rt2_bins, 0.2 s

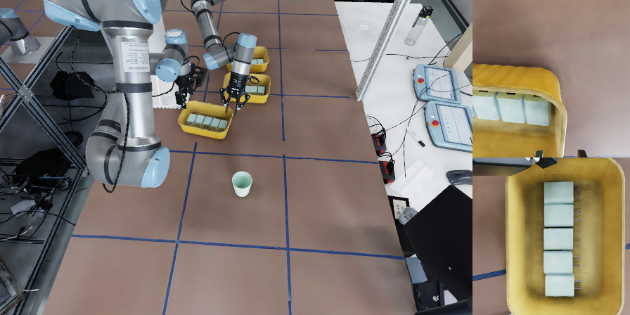R 163 -217 137, 0 0 -100, -21 -98 0, 88. L 355 -234 100, -20 -53 -82, 97 -20 -11, 37. Camera 440 -1126 1017, -4 57 -82, 100 6 -1

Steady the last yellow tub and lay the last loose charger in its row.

0 128 128 128 128 128 128 0 128 128 139 128 128 128 81
